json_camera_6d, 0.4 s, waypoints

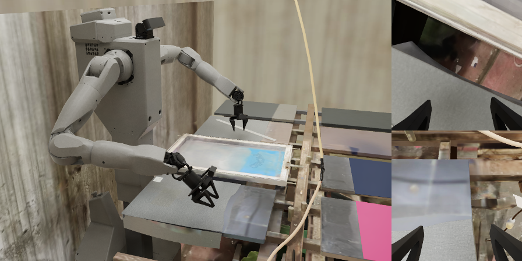R 71 273 1461, 73 68 1, -30 33 -90, 70. L 274 -9 2371, 4 99 16, -99 6 -13, 62. Camera 873, 0 -94 -34
{"right": {"position": [0.071, 0.273, 1.461], "rotation": [0.616, -0.651, -0.443, -0.297, 0.328, -0.897], "gripper": 0.070}, "left": {"position": [0.274, -0.009, 2.371], "rotation": [0.135, 0.157, -0.978, -0.990, 0.063, -0.126], "gripper": 0.062}}

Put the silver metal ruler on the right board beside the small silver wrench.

{"right": {"position": [0.071, 0.273, 1.461], "rotation": [0.617, -0.651, -0.442, -0.297, 0.328, -0.897], "gripper": 0.071}, "left": {"position": [0.335, -0.058, 2.518], "rotation": [0.585, 0.105, -0.804, -0.803, 0.215, -0.556], "gripper": 0.063}}
